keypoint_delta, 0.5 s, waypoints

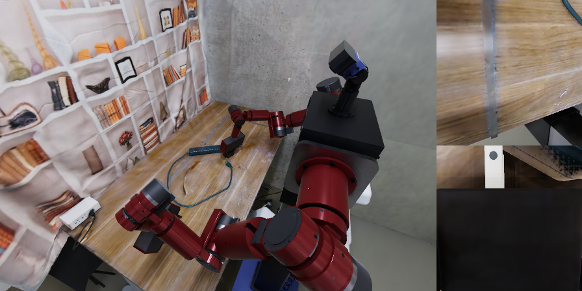R 69 810 957, -16 97 21, 78 0 63, 53. L -167 661 369, 16 89 42, 41 -45 79, 78. Camera 831, 0 62 79, 100 0 0

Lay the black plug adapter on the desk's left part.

R504418495531499525467499473 L500500500
